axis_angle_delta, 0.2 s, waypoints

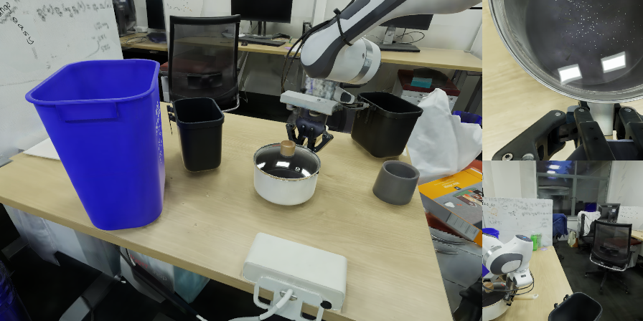R 663 -67 55, -5 26 -96, 98 21 0, 23. Camera 259 506 465, 64 -55 -53, -64 -77 2

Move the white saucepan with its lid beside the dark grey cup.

position: -3.1 1.3 5.8; rotation: 0.20 0.10 0.97 9.5; gripper: 0.0
